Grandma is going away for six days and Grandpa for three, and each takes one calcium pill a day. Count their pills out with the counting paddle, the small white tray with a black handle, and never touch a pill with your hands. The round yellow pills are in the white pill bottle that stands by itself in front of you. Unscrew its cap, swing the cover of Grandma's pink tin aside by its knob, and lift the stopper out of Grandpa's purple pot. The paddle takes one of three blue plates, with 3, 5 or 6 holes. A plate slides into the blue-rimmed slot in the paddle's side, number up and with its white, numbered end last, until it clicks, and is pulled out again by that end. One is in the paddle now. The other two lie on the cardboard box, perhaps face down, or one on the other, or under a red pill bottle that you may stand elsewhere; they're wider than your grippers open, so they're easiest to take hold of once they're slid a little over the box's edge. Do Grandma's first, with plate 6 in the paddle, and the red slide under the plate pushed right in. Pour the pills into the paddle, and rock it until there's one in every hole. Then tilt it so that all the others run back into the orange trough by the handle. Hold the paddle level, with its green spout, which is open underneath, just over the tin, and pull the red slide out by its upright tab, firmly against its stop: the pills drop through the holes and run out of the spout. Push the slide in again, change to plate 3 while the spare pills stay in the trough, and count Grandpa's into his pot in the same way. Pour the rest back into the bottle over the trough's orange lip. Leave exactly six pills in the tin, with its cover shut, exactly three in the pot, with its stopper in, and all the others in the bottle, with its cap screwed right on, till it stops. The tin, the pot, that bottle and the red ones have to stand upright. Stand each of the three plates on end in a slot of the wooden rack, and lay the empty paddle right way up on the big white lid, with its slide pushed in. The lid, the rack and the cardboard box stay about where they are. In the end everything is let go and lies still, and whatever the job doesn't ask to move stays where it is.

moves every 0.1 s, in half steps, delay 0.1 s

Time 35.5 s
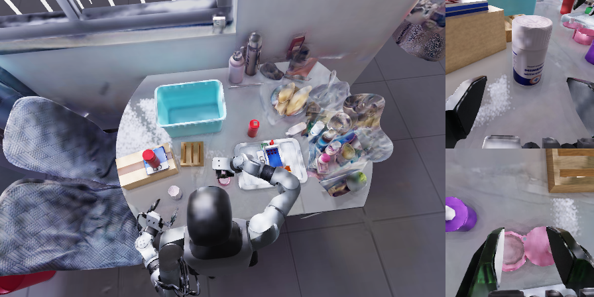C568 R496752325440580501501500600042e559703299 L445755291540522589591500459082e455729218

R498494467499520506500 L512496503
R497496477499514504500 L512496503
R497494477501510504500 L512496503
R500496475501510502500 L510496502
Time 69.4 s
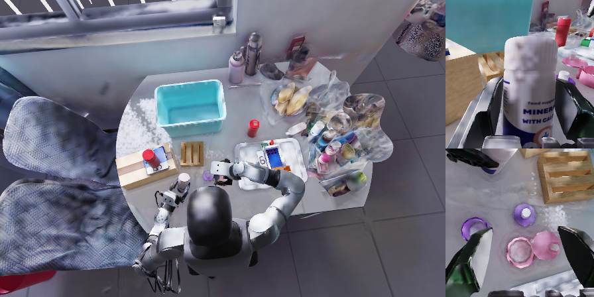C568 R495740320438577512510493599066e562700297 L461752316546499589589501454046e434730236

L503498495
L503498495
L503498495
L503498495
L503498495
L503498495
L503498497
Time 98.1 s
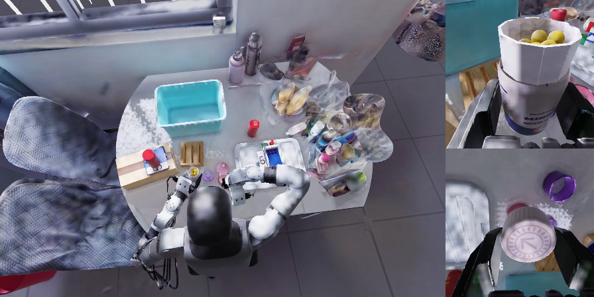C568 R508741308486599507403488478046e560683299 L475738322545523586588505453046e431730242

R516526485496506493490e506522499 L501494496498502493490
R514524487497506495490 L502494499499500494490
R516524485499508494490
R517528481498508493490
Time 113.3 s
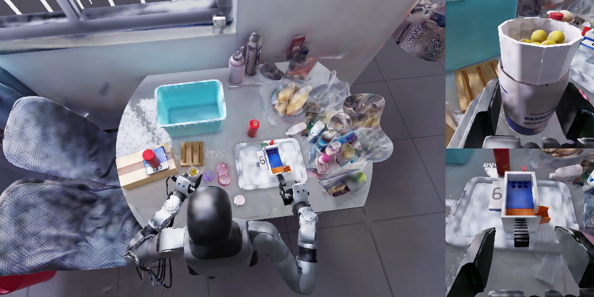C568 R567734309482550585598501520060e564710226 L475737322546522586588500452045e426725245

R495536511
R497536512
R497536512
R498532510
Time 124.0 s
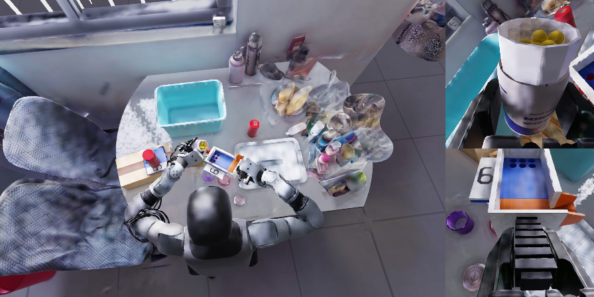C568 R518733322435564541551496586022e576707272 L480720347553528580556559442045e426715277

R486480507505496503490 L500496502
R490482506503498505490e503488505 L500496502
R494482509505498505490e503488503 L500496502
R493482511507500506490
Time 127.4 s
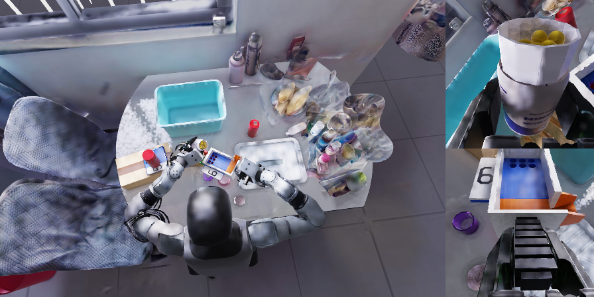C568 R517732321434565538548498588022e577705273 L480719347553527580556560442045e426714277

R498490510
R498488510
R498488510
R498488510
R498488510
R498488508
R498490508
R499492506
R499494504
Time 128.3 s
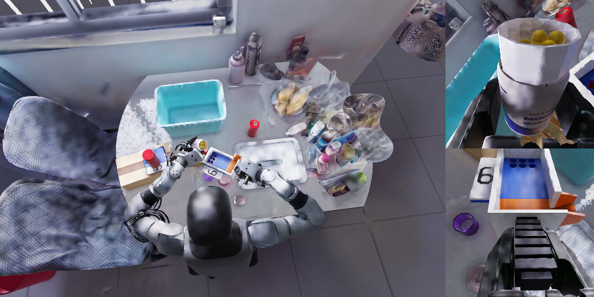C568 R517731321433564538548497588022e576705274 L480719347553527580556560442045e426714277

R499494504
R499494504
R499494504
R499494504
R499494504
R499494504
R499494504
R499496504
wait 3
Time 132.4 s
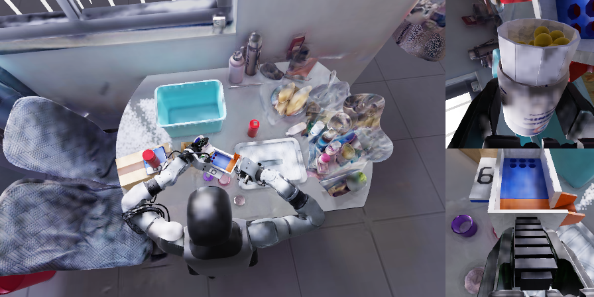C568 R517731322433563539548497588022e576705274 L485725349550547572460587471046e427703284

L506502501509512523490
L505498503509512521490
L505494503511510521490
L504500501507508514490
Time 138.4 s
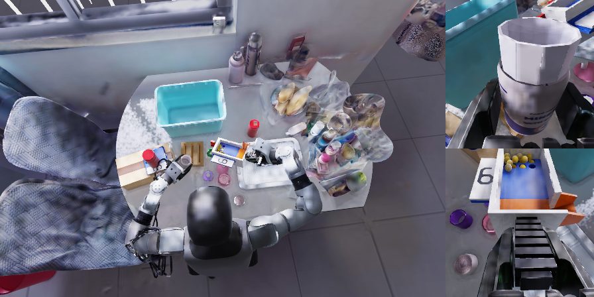C568 R527729335425563521538515591022e574701282 L466735334558527576572526436046e425725254

R498494500 L502526476495498488490
R498494500 L502526476496498491490
R498494500 L501526478497498489490
R498494500 L501526478497498489490
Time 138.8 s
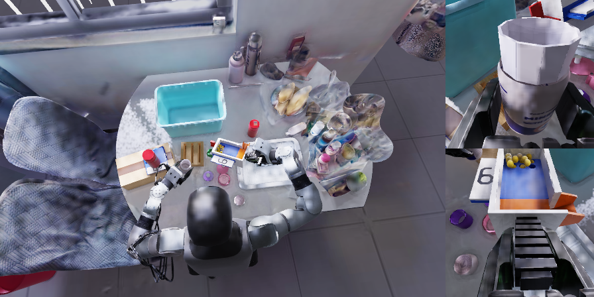C568 R527729335425563521538515591022e574701282 L466740330558526577575520437046e427727250

R500494500 L501526478494500490490
R500496498 L504526474494500490490
L504528474495498488490e519514472
L507530473495498488490e522516470
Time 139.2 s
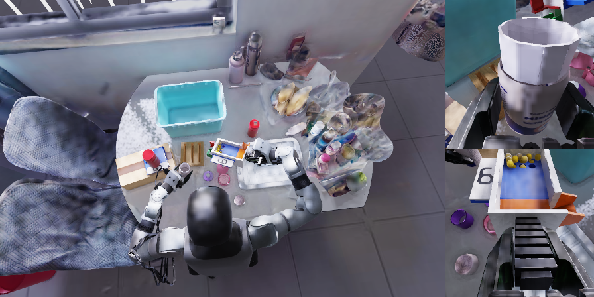C568 R527729335425562520537515591022e574701282 L465744327558525578577514438046e428728246

L504528474496496491490
L502526474496498491490
L505526472497498489490
L506524475497498489490
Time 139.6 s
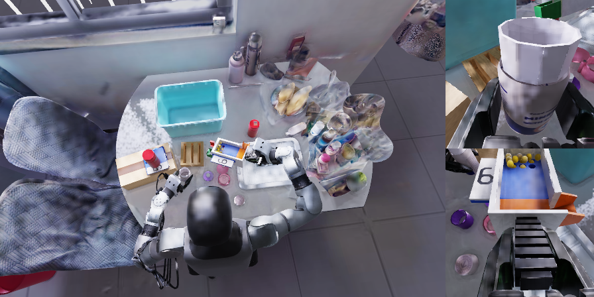C568 R527729335425562521538515591022e574701282 L464749324556524579580509440046e432731242

L508522475496498491490
L510520478496500493490
L509520480496500493490
L509520482498500493490
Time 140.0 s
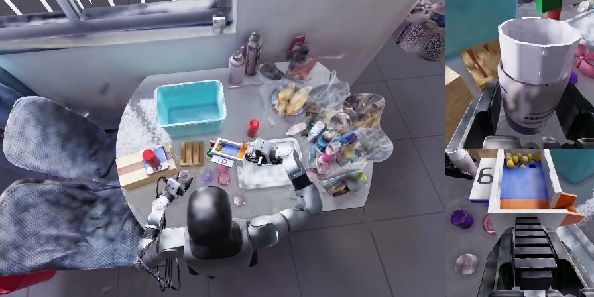C568 R527729335425562521538515591022e574700282 L464752322555523580582505442046e433731240

L509520482498500493490
L511520482498502493490
L511518482498502493490
L510516484497502495490
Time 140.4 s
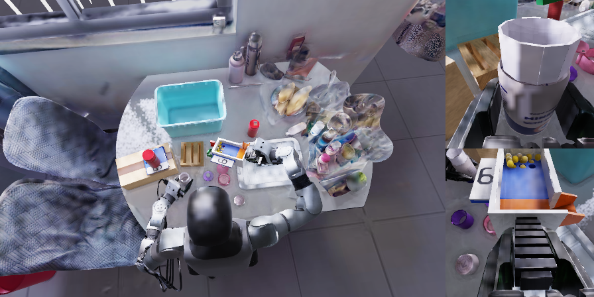C568 R527729335425562521538515591022e574700282 L464755321555522581582503443046e435732239

L510514484497502495490
L510514484497502495490
L510514484497502495490
L510514484497502495490
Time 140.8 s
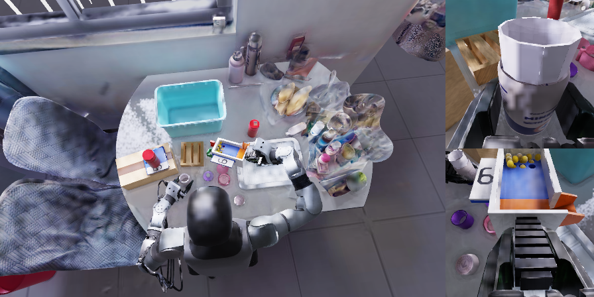C568 R527729335425562521538515591022e574700282 L464756320555522581583503444046e436733238

L510510484497502495490
L510510486497502495490
L512510486
L511514488
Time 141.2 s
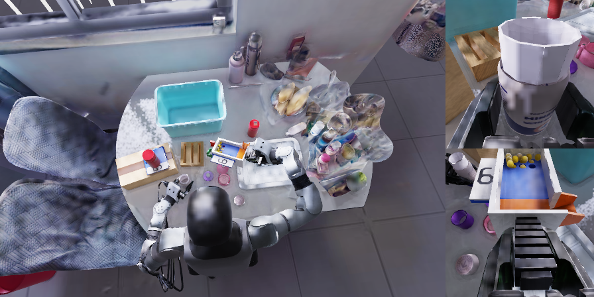C568 R527729335425562521538515591022e574700282 L464758320554522581583502444046e436733238

L511512488
L511512488
L511512488
L511512488
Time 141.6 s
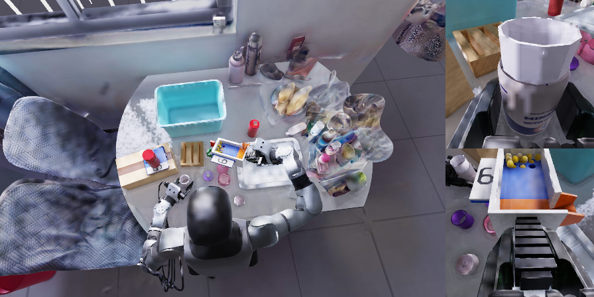C568 R527729335425562521538515591022e574700282 L464760320554523581583502444046e437734238

L511510488
L511506488499502496533
L511506488497502497533
L511506488497502497528
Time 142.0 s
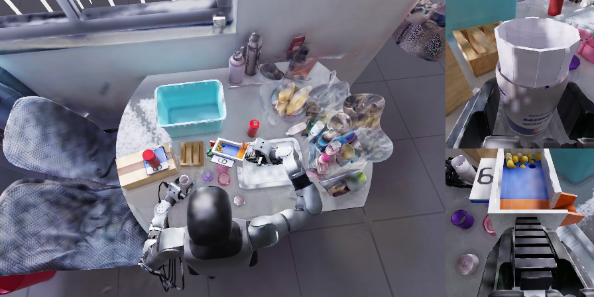C568 R527729335425562521538515591022e574700282 L464760320554522581583502444059e437734239

L511504488497502497508
L511506488
L511506488
L512506486497504497500
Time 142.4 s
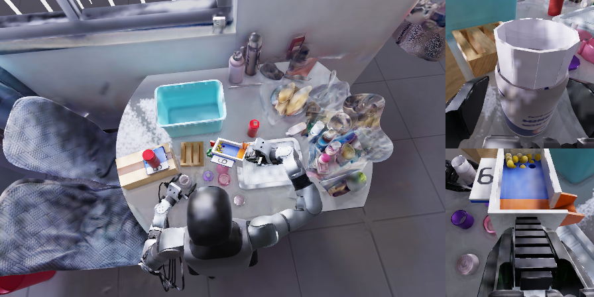C568 R527729335425562521538515591022e574700282 L464760320554522581583502444077e437734239

L512506486497504497500
L509506488
L509506488
L509506488
L509506488
L509506488
L509504490
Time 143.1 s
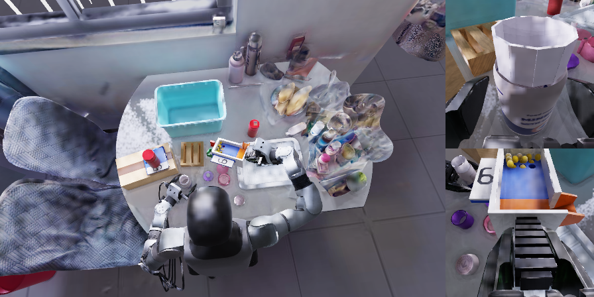C568 R527729335425562521538515591022e574700282 L464760319555522581583502444077e437734239

L509502490
L506502491
L506502491
L506504491
L506504491
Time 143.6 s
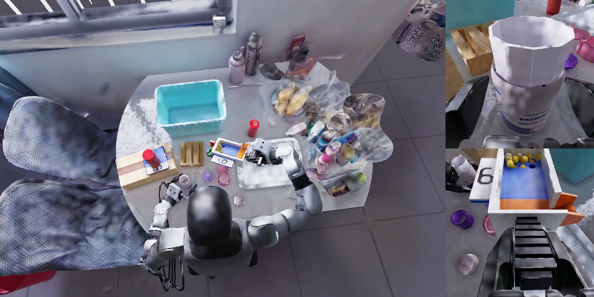C568 R527729335425562521538515591022e574700282 L464760319555522581582502443077e437734238

L506504491
L506504491
L506504491
L506502493
L503500497
hold
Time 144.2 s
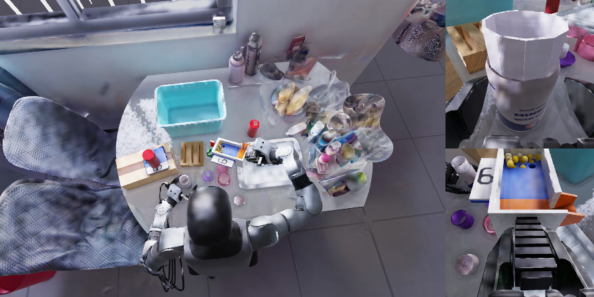C568 R527729335425562521538515591022e574700282 L465761318555523580582501443077e437734238

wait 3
R500500500502500500490 L494496490
R500502500503500503490 L488490481
R500502500505500503490 L483484477
R500500502507500504490 L480480481
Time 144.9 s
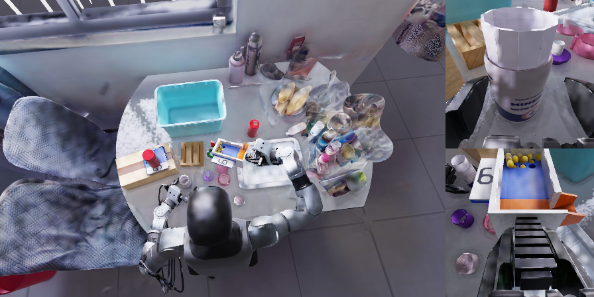C568 R527729334424562521538515591022e574701282 L464761316556523580582500443077e437732236

R498498500507500504490 L480480481
R498498500507500506490 L480480479
R496498499509498506490 L480480479
R498498501507498504490 L483482484
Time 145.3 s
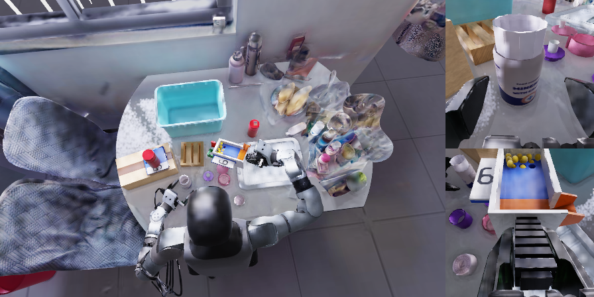C568 R528730334423560523538514591022e575702280 L461758311556523580582500443077e435729232

R498500501509498504490 L484476490504504501460
R498502501509500506490 L485470494504510501460
R500504500511500507490 L485466494503514503471
R498500500513498507490 L485466494501516502490
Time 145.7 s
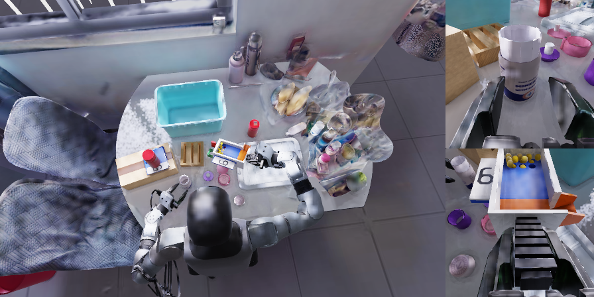C568 R528731334422557525538512592022e575703278 L459755309559522577579501439040e433726231

R498500501511498505490 L487470495501514502500
R500502502513498507490 L489470502501516504500
R500506500515500508490 L494468507502520507500
R502506499514500510490 L496466509502524509500
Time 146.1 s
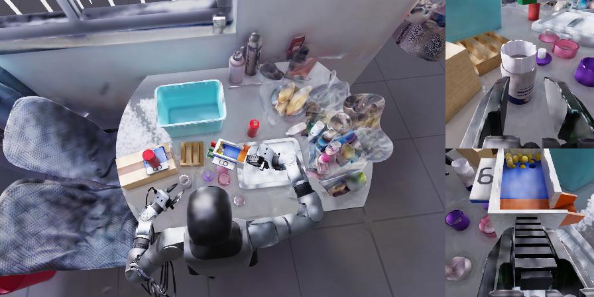C568 R528732333419553527536509593022e576705276 L457750308567523571572503431035e429723232

R500500502513500505490 L496476507501516506500
R500504502516500510490 L500480508500520508500
R502514499519502515490 L505478512501526513500
R500514498517502514490 L502480511501522513500
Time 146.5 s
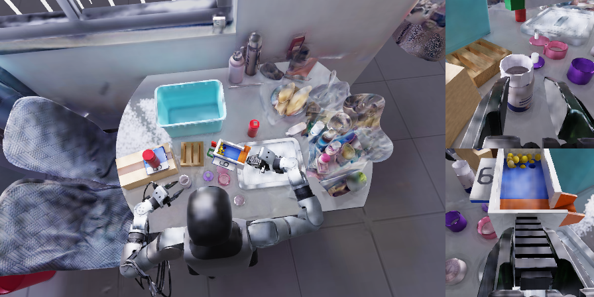C568 R529734332417546530536505593022e576708273 L458745309575526561561507421035e425720236

R500510500521502515490 L506488510498522516500
R500514498524502518490 L512490511498526518500
R503522495528502521490 L519490513498532524500
R503522495528502521490 L522500510496530526500
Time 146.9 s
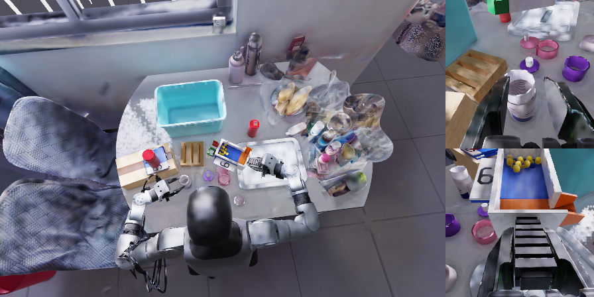C568 R529737332413533537539499592022e574715268 L461742311582533547546513412035e422717243

R499512496521500513490 L513506505495520519500
R499512496514498512490 L516506504495518519500
R499514494511498513490 L519506505496520524500
R497514495507498512490 L517504506499518522500
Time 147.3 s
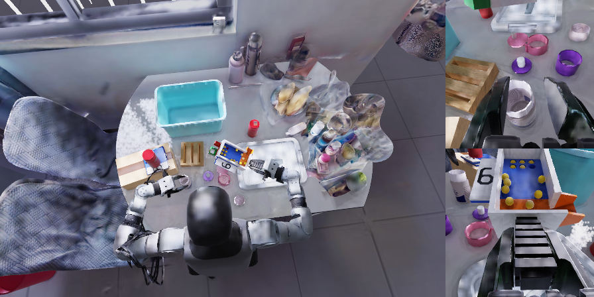C568 R530740331411521540540492591022e571720266 L465741312584543534530516406035e420716250

R497506497498496508490 L520508503497518522500
R496500501491492504490 L522508503494518523500
R494498501486492505490 L519506505496518524500
R495500503484494506490 L518510500494516523500
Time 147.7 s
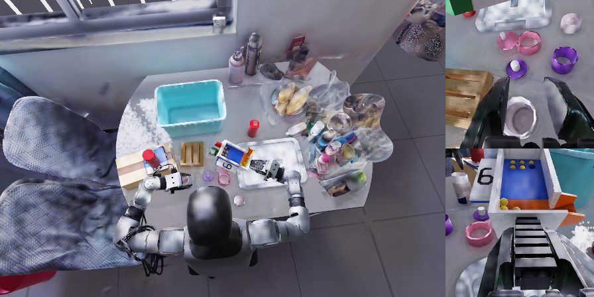C568 R531740332409518539538494592022e570722268 L470741313581554522515518403035e420714257

R494500501482494508490 L521508499494518525500
R494500501482494508490 L521504499496516524500
R494500501483494504490 L520504495494514523500
R494498499485494503490 L521502491494514523500
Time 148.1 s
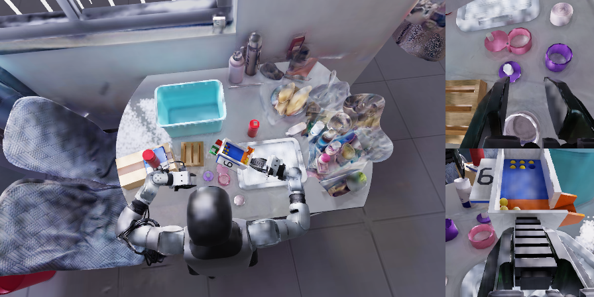C568 R532740333408518535537503593022e570721270 L475742312576564511501516401035e420713265

R494498499485494501490 L525496492494516523500
R492498498489494502490 L514500495496510517500
R491498496494496499490 L508496492495506513500
R491498496499498498490 L505488489497504514500
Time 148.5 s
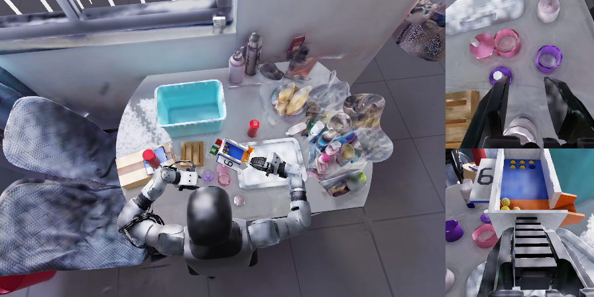C568 R532739333408521532535509593022e570719272 L479742310569572501490512401035e422712271

R489494493501498494490 L512478486497506514500
R489494495501500494490 L513478482497506514500
R491494494502500492490 L513480482495506513500
R491496496 L509486490496504509500
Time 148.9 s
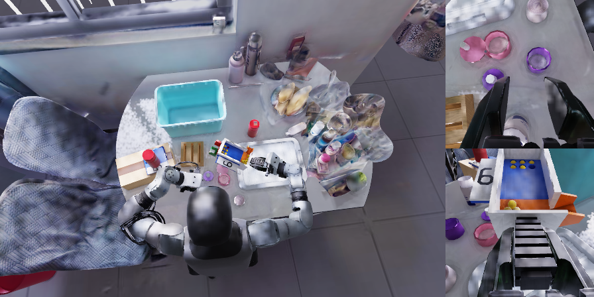C568 R531739333409525532535507594022e571718271 L481739306563578496484508402035e422710274

R493496496 L504482491497502505500
R492496498503500497490 L501478488
R495496497 L499470485500500502500
R495496497501500494490 L499466487
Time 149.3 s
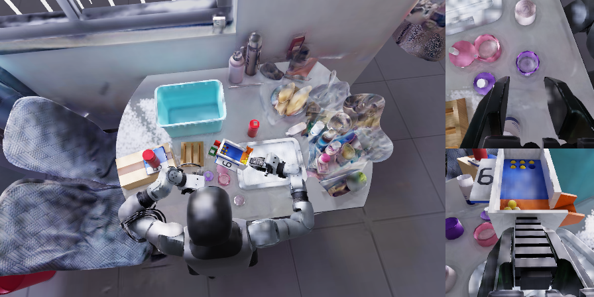C568 R531738333409527533535505594022e572717271 L482737302560580491480504402035e423708276

R495496497501500494490 L499466487500500502500
R495496497501500494490 L499468485
R493498496501500494490 L499468487500500502500
R495498497 L500472490
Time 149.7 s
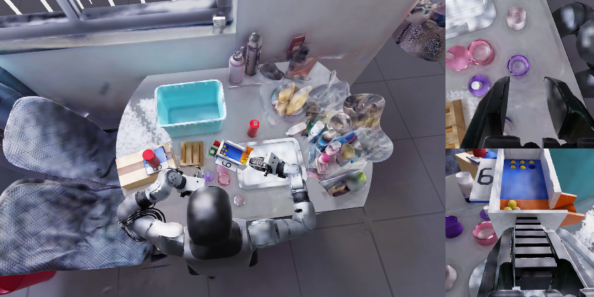C568 R531737332410529533536503593022e573716270 L482733298558580488479501402035e423706277

R495500497 L499474494
R497500497 L497476495
R496500499 L495476497e493476494
L497476497502496499500e494474492
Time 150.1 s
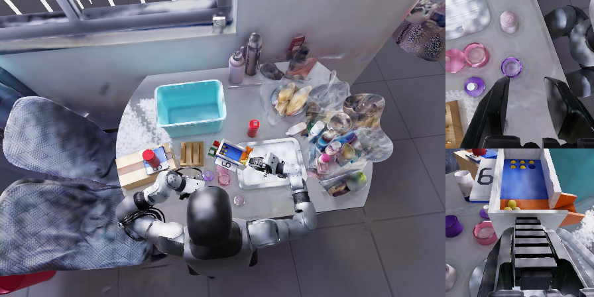C568 R530737332411531533536503593022e573716270 L482729295558581487478500402035e422704277

R496502499 L497476497
R496500499 L501480496
R496500499 L498480500
R497500497 L499482504
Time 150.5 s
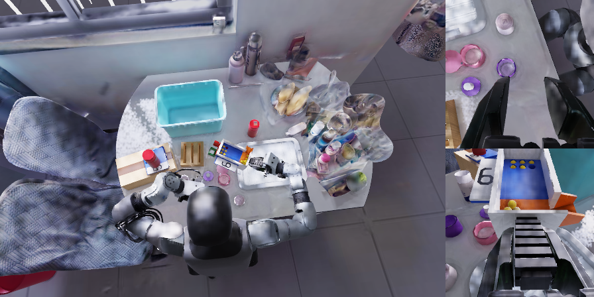C568 R530737332411531533536503593022e573715270 L481727292558580486477499403035e421701275

R496500499 L497482503502496499500
R496500499 L499484504
R496502499 L497484505
R496500499 L499484506
